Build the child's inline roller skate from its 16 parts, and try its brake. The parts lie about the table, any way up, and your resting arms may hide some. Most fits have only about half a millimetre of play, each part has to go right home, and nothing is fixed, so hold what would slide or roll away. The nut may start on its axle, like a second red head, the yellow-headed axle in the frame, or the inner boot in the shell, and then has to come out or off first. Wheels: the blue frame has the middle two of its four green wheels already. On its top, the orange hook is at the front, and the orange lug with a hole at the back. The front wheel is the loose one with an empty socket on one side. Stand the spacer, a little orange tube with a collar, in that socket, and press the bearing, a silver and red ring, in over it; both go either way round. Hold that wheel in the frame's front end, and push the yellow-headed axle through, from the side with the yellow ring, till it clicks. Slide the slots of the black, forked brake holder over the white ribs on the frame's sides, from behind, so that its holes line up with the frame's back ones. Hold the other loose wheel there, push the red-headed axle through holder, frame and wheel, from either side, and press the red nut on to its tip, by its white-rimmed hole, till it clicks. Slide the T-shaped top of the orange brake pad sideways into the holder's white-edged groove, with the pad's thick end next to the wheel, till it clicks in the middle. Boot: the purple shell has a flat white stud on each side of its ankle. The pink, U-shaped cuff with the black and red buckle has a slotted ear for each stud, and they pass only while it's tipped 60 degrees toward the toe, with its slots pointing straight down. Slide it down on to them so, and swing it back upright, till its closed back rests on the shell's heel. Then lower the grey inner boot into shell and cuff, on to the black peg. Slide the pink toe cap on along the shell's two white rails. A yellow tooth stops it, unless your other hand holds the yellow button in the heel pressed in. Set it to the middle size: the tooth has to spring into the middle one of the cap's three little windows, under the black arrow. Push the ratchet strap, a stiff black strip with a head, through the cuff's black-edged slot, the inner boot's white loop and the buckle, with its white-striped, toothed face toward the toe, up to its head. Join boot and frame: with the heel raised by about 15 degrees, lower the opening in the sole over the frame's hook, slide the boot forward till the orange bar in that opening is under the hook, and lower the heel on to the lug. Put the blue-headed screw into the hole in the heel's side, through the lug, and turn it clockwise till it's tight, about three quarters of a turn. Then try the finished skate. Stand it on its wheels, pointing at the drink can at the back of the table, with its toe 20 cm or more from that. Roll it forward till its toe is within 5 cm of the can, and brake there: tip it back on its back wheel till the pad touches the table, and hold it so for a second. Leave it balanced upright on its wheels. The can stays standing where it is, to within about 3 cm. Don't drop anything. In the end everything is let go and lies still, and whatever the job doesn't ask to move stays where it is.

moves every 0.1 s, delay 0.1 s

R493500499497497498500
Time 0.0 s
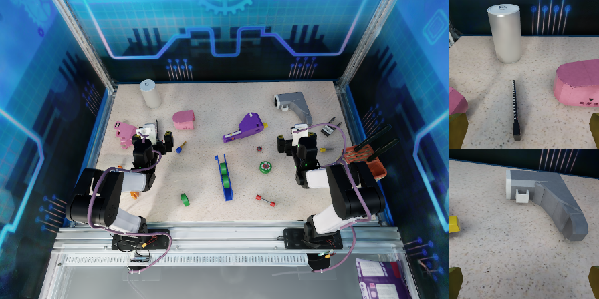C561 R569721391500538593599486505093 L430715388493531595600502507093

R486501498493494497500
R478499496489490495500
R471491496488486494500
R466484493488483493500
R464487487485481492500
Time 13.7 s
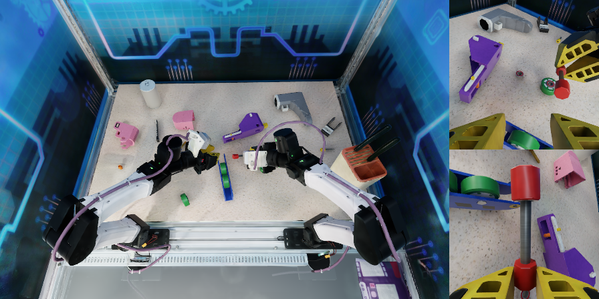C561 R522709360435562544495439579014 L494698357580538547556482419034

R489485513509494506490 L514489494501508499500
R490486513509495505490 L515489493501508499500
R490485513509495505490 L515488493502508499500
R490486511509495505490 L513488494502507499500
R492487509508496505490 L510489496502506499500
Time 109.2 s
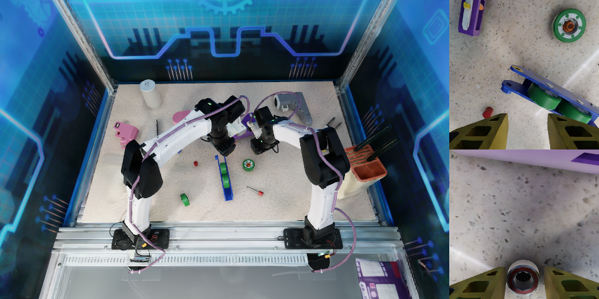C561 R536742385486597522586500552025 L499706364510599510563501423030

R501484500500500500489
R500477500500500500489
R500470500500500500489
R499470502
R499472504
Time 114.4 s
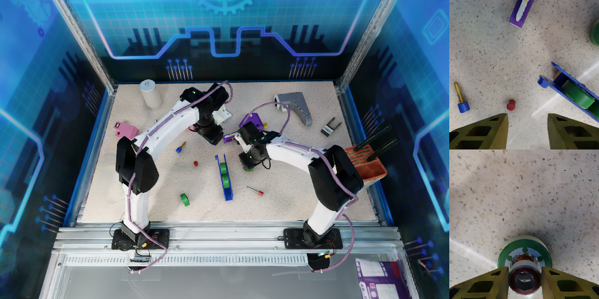C561 R523732365483595525584501554023 L488703373509599512573501432030

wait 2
R501503500
R501505499
R501507499
R500508500
R500505501
R499504502
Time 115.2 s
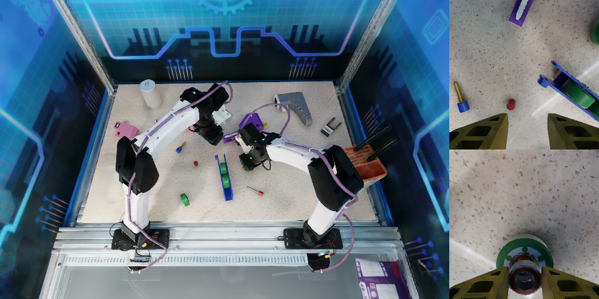C561 R523734365483595525584501554023 L488704373509599511573501432030

R500504501
R500504500
R500504500
R501504500
R501504500
R501504500
R501504500
R501504500
R500504499
R500504499
R500503499
hold
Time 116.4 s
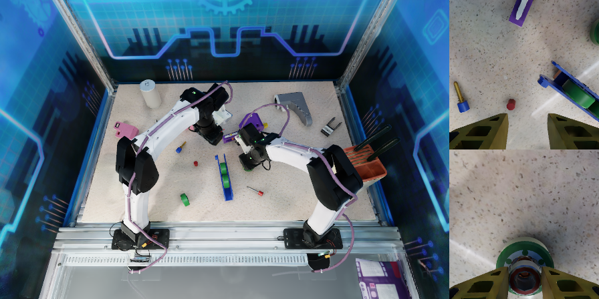C561 R523734365483595525584501554023 L488704373509599511573501432030

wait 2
R500502500
R500503500
R500504500
R500505500
R500505500
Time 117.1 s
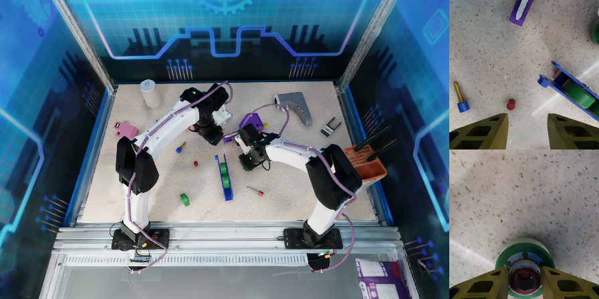C561 R523735365483595525584501554023 L488704373509599511573501432030

R500505500
R500505499
R501506499
R501506498
R502506498
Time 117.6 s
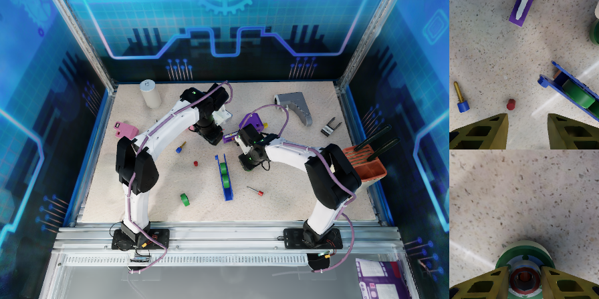C561 R522736366482595526584501554023 L488704373509599511573501432030

R502506497
R502506497
R502506497
R502506497
R502506497
R502506497
R502506497
R502506497
R502506497
R502506497
R502506497
R501503497
R500499498
R501499497
R501500496
R502500496
R504500496
R504500497
R505500498
R503501499
R502501500
R501501500
R499501500
R498501499
R497501499
R498501498
R499502497
R500502497
R501502496
R502502496
R504502496
R504503497
R505503498
R503503499
R501503499
R500503499
R500503498
R500504498
R500504497
R500505498
R501506498
R501507498
R501507498
R501507498
R502507498
R502507498
R502507498
R501507497
R501507497
R502507497
R502507498
R502507497
R502507497
R502507497
R502507497
R502507497
R501503497
R500499498
R501499497
R502500496
R503500496
R504500496
R505500497498500498490
R506500498498500498490
R504501499
R503501500
R501501500
R500501501
R499501500
R498501499
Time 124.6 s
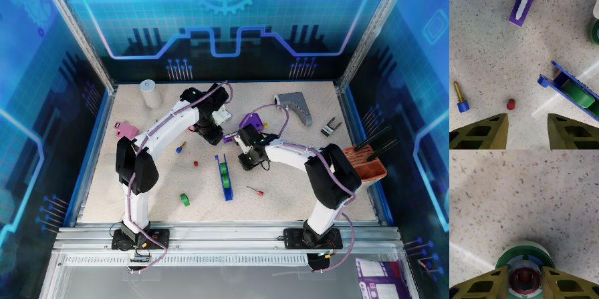C561 R522736366482595527584501554023 L488704373509599511573501432030

R498501497
R499502496
R501502495
R502502494
R504502495
R505503495498500498490
R506503496498500498490
R506503497498500498490
R505503498498500498490
R503503498
R502503498498500498490
R501503498
R501504497
R501504497
R502505497
R502506497
R503507498
R503508498
R503507498
R503507497
R503507497
R503508497
R503507498
R503507498
R503507497498500498490
R503507497
R503507497
R503508497
R503507497
R503507497498500498490
R503507497
R502502498
R501496499
R501494499
R501493499497500498490
R502493499497500498490
R501493499
R501494498
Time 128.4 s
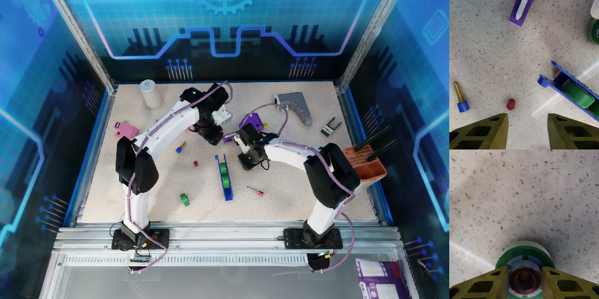C561 R522736366482595526584501554023 L488704373509599511573501432030

R501495497
R501495498
R502495498
R502497497
R502498497
R502500496
R502502496
R502503496
R502505496
R502506496
R502508497
R503507497
R503507497
R502507496
R502507496
R502507496
R502507496
R502507496
R502507496
R502508496
R502507496
R503507497
R503507497
R502507497
R502507496
R501502498499500499490
R501496499
R501494499
R502493499498500498490
R501493499
R501493499
R501493499
R502494499
R502495498
R502495498
R502495498
R502496498
R502497498
R502498499
R502500499
R502501499
R502503498
R502504498
R503506498
R503508497
R503508497
R503508497
R503508497
R503508497
R503508497
R503508497
R503508497
R503508497
R503507497
R503508497
R503507497
R503508497
R503507497
R501503497
R499499497
R500500496
R502500495
R503500496
R504500496
R505500497
R506501499
R506501500
R503501501
R501501501
R500501501
R498501500
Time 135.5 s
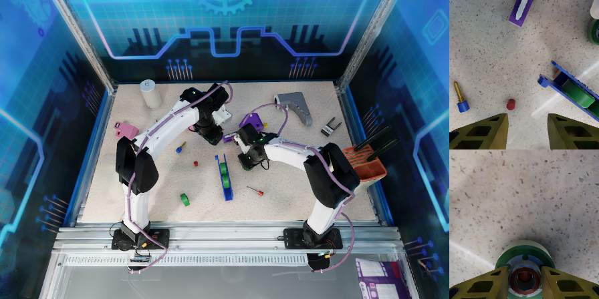C561 R522736366483595525584501554023 L488704373509599511573501432030

R497501499
R497502498
R498502497
R500502496
R501502495
R503502495
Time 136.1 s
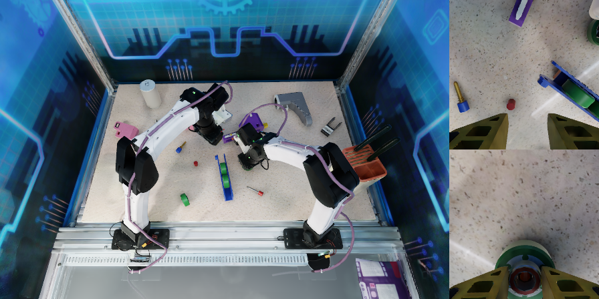C561 R522736366483595525584500554023 L488704373509599511573501432030

R505503495
R506503497
R507503498
R505503499
R503503500
R501504499
R500504499
R500504498
R500504498
R500505498
R501506498
R501507498
R502508498
R502508498
R502508498
R502508498
R502508498
R501508498
R501508498
R501508498
R502508498
R502508498
R502508498
R502508498
R501508498
R501508498
R501502499
R501496499
R501495499
R501493499
R500493500
R500492500
R500493499
R501494499
R502495498
R502496498
R502496497
R502496498
R502497498
R502499497
R502500497
R502502497
R503504497
R503505496
R503507496
R503508496
R503508496
R503508496
R503508496
R503508496
R503508496
R503508496
R503508496
R503508496
R503508496
R503508496
R503508496
R503508496
R503508496
R502502498
R501496499
R501494499
R501491498
R500491500
R500491500
R501493499
R501494499
R501495499
R502497498
R502497498
R502496498
R501497498
R501497498
R502497498
R502497498
R502497498
R501497498
R502497498
R502497498
R502497498
R500496500
R498494503
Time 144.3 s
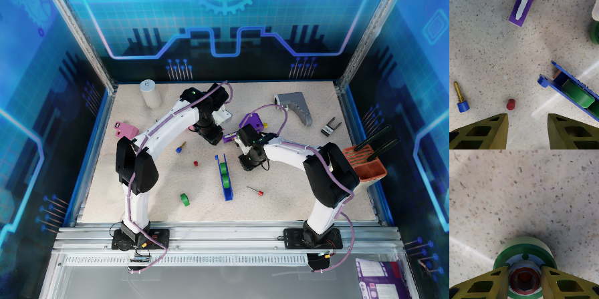C561 R523737365485596523584500554023 L488704373509599511573501432030

R497494504502500502490
R497495504502500502490
R497496504
R497497503
R497497503
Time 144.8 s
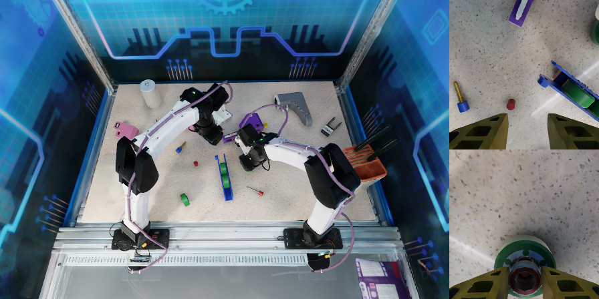C561 R523736364485596523584500554023 L488704373509599511573501432030

R497498503
R497499503
R497500503
R497501503
R497502503
R497503503
R498505502
R498506502
R498507501
R499507500
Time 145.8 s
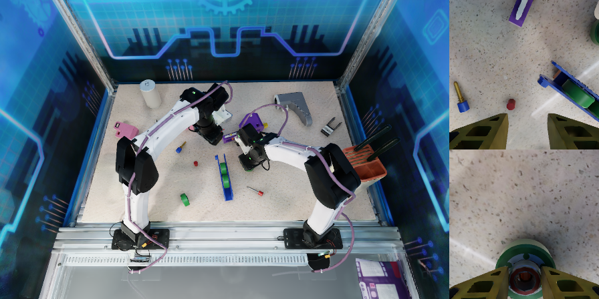C561 R523736365484596524584500554023 L488704373509599511573501432030

R499507500
R500507500
R500507500
R500507500
R500506499
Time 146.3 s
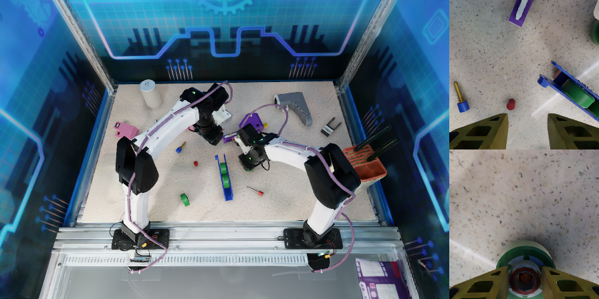C561 R522736365484595525584500554023 L488704373509599511573501432030

R500506499
R500506499
R500506499
R500506498
R501506498
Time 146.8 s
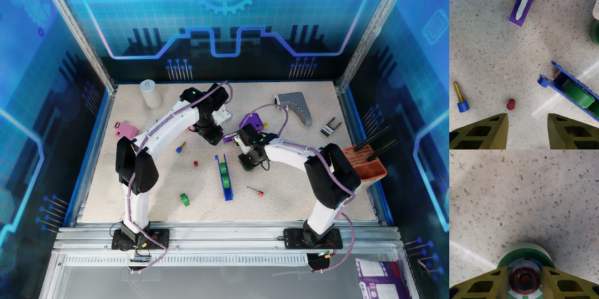C561 R522736366483595526584500554023 L488704373509599511573501432030

R501506498
R501505498
R500502498500500500490
R500499499
R500498499
R501496500501500501490
R501496499
R502496498500500500490
R502496497
R503496496
R503496496
R503496496
R504499495499500499490
R504502495498500498490
R504501495
R504501495
R504501495
R504501495
R505501495
R505501495
R504501495
R504501495
R503501497
R503501497
R503501497
R503501497
R503501497
R503501497
R503501497
R503501497
R502501497
R502501497
R502497497
R503493497
R502489498
R501486500
R495483507504500503490
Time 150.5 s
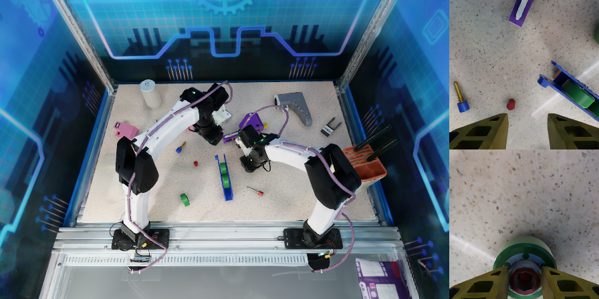C561 R525737362487597521584500554023 L488704373509599511573501432030

R492483510505500504490
R490485512506500505490
R490487513507500505490
R490490514507500505490
R490492514507500505490
R490493514507500505490
R490494513507500505490
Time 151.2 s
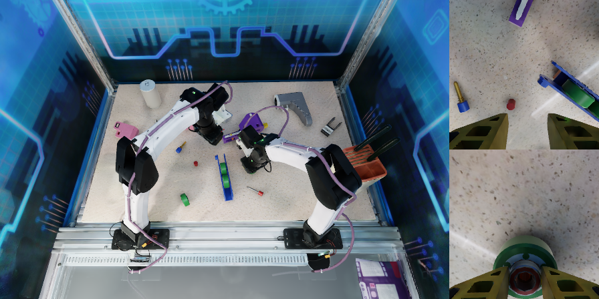C561 R525737362488597520584499554023 L488704373509599511573501432030

R490496512506500505490
R490497512506500505490
R490496512505500505490
R490496512505500505490
R490496511505500505490
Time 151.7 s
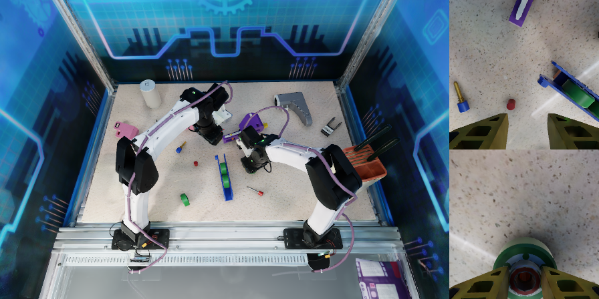C561 R526737362487597521584499554023 L488704373509599511573501432030

R489496511505500505490
R489496511505500505490
R490496511505500505490
R490496512505500505490
R490496512505500505490
R490496511505500505490
R489496511505500505490
R489496511505500505490
R490496511505500505490
R490496511505500505490
R495498506502500502490
R500500500500500500490
R500500500500500500514
R500500500500500500514
R499500500500500500511
R497501500
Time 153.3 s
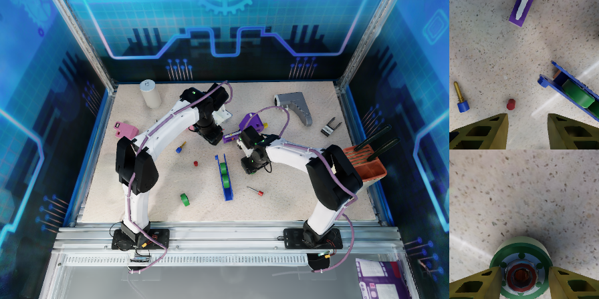C561 R526737362489597522584498554034 L488704373509599511573501432030

R497501500
R497500501
R497501501
R497501501
R494491505503500503500
R491481510505500505500
R493480507504500504500
R494480506503500503500
R492480508504500504500
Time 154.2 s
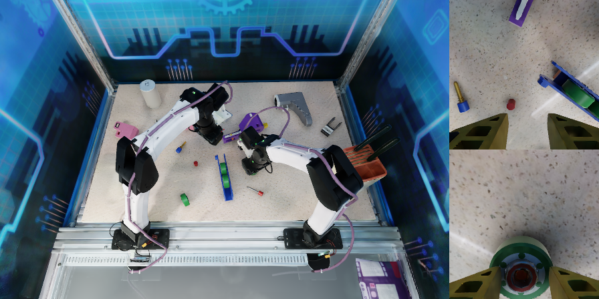C561 R528737360490598519584498554035 L488704373509599511573501432030

R491479510504500504500
R490477511504500505500
R488477513505500505500
R486477516507500506500
R484477519508500507500
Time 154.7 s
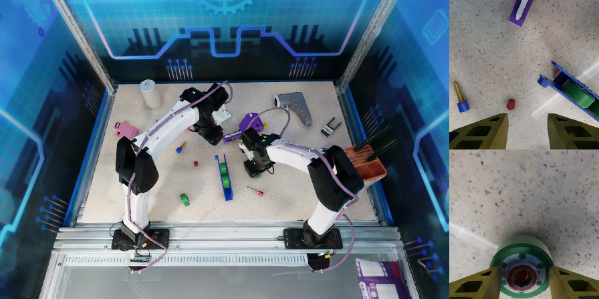C561 R530737357495599514584497554035 L488704373509599511573501432030

R483477521509500508500
R482477521509500508500
R482477522510500508500
R483479521509500508500
R487483516508500507500
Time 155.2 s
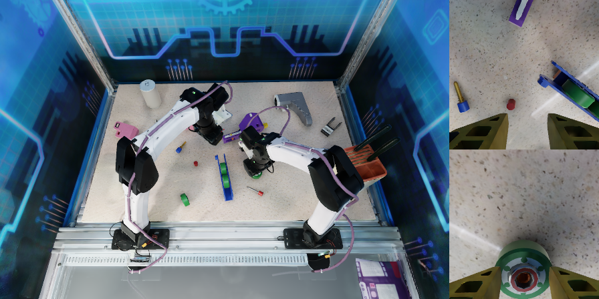C561 R529734359493598516584497554035 L488704373509599511573501432030

R491489510505500505500
R493494507503500503500
R495498505
R497499504
R499502501
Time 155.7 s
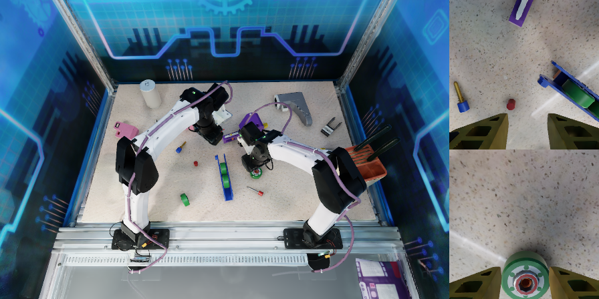C561 R527731361489597520584498554035 L488704373509599511573501432030

R500502500
R500502499
R500502499
R501502499
R501502499
R501502499
R501502499
R501502499
R501502499
R503504496497500498479
R505505493494500496479
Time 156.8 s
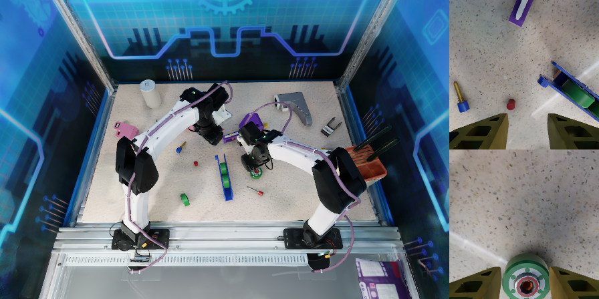C561 R526731362488597521584498554031 L488704373509599511573501432030

R507507490490500495487
R509508486487500493500
R512510482485500492500
R514510480484500491500
R514510480485500491500
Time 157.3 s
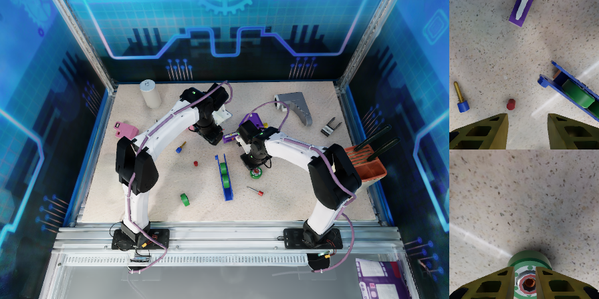C561 R526732360492599512584500554015 L488704373509599511573501432030

R514508482486500492500
R513507484489500493500
R511505487491500495500
R509504490493500496500
R508504491494500497500
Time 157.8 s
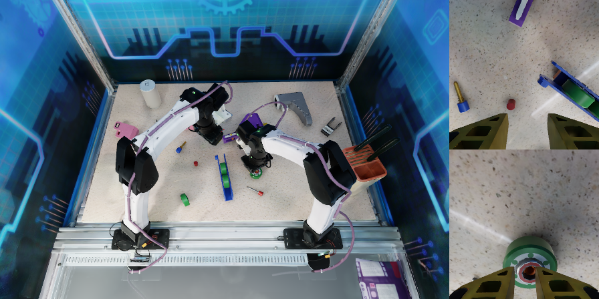C561 R528733357497600505584500554015 L488704373509599511573501432030

R507506492495500497500
R507509492495500497500
R507510493495500497500
R506510493496500497500
R506510494496500497500
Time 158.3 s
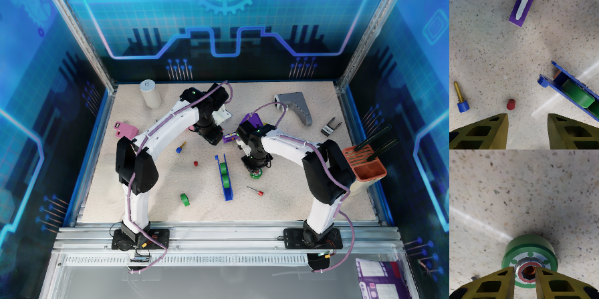C561 R529734357497600503584500554015 L488704373509599511573501432030

R506511494497499498500
R506512493497499498500
R506513493497500498500
R506516493497500498500
R507518492497500498500
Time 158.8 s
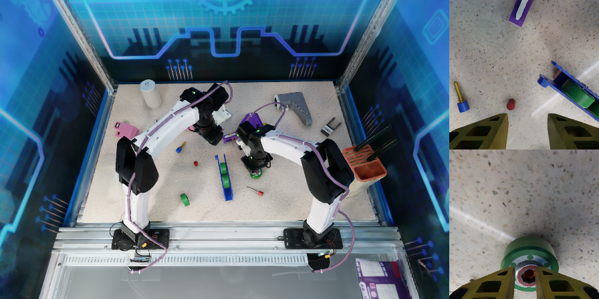C561 R529735357498600503584500554015 L488704373509599511573501432030

R507517492500499499500
R507515492502499501500
R507513492500499502500
R508513491497499502500
R507513492492499499500
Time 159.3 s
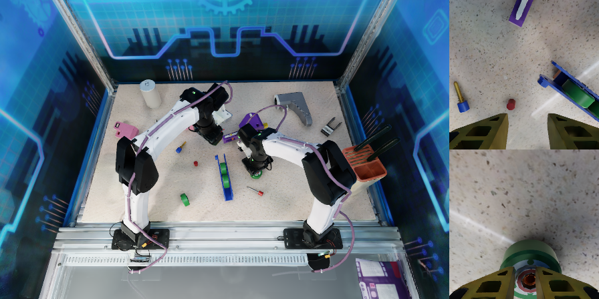C561 R529737357495600505584501554015 L488704373509599511573501432030

R508513491488499495500
R507512491490499492500
R507513491492498490500
R510513488495498490500
R511513489498499489500
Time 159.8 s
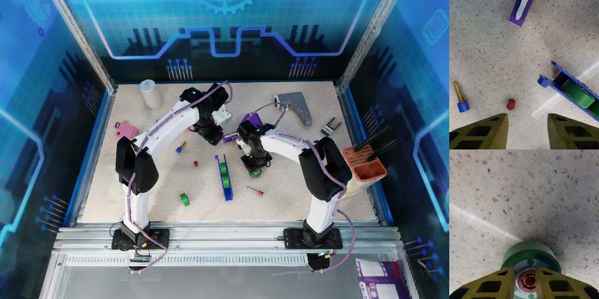C561 R528737358495600500585504553015 L488704373509599511573501432030

R511512489499499493500
R511512489499499497500
R512513489498500497500
R511513489498499497500
R510513489497499497500
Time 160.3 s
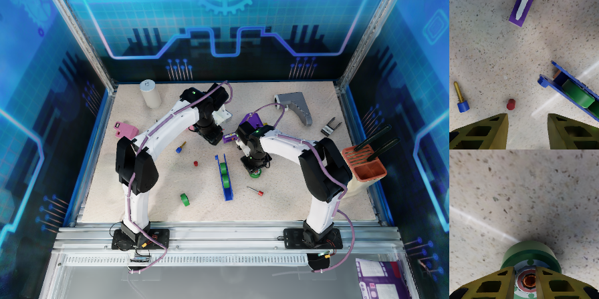C561 R528737357496600502585502553015 L488704373509599511573501432030

R510513488497499496500
R510512488497499496500
R511512488497499496500
R511512488497499496500
R510513488497499496500
R510513488497499496500
R510513488497499496500
R511512488497499496500
R511513488497499496500
R511513488497499496500
R507499492498500497500
R503485496499500499500
R503478497499500499525
R503470497500500499525
R503475496500500499515
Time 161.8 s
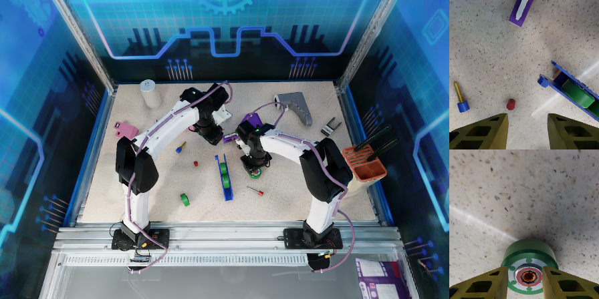C561 R527734358496600502585502553031 L488704373509599511573501432030

R505483494
R506489493
R506492494
R504492495
R504492496
